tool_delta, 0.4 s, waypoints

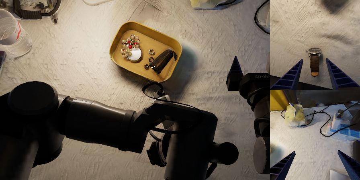R 283 921 218, 0 58 81, 100 0 0, 103. L 89 958 19, -2 100 5, 94 0 33, 60. Camera 1011, 0 99 16, 100 0 0

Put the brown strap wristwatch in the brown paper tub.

L499500504500500500440
